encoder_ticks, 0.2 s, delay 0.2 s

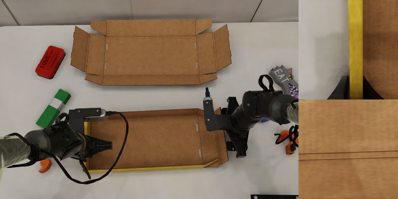R joints 16 103 -40 11 29 -86, 245 -215 17, -2 10 -99, 100 5 -2, 70. L joints -37 98 -29 16 20 -53, 204 183 21, 16 1 -99, 5 -100 0, 8. Camera -9 -11 857, 40 2 -92, 0 -100 -2
2225,3225,1589,2167,2376,1065,70,1631,3161,1714,2227,2274,1447,8

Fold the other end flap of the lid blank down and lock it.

2244,3238,1575,2354,2377,915,70,1637,3186,1716,2225,2259,1458,0
